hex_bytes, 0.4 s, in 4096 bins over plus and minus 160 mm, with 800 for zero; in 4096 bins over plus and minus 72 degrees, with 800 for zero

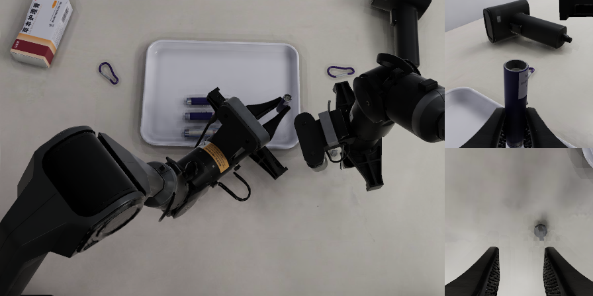R 204 809 275, 2 100 -3, -22 4 98, 30. L 99 793 339, 73 20 65, 64 13 -76, 11. Camera 856, 1 94 33, 100 -1 0

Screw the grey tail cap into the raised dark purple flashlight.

83983A90B7FF8127D4AF88047F77F5800800800EDB
